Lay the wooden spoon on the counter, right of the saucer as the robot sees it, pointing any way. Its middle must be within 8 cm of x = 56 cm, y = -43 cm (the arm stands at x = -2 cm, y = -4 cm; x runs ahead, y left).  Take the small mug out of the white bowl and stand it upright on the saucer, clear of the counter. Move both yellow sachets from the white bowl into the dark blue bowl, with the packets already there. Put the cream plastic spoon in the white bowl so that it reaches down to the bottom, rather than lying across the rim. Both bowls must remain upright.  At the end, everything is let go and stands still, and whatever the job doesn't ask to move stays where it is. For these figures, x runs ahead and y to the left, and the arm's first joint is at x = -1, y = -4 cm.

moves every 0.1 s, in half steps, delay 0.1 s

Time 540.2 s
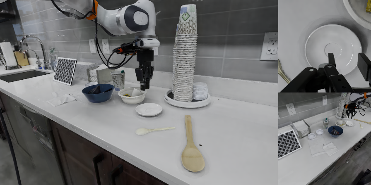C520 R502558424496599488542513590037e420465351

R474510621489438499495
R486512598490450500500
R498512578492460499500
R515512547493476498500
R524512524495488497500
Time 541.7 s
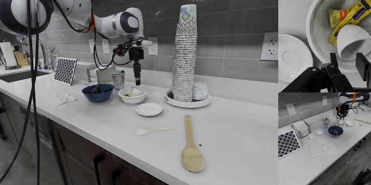C520 R495559447502598482503518598032e420481365

hold
R498500497
R498502497
R498502497
R498502497
R498502497
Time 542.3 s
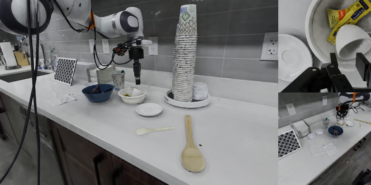C520 R495559447502598482503518598032e420481365

R498502497
hold
hold
hold
hold
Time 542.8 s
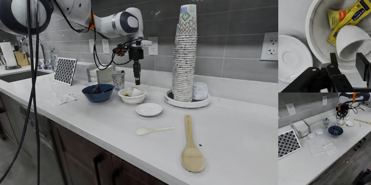C520 R495559447502598482504518598032e420481365

R502496499
R502496499
R503516495
R504538489
R506554488
R506564488
R504556489
R504548492
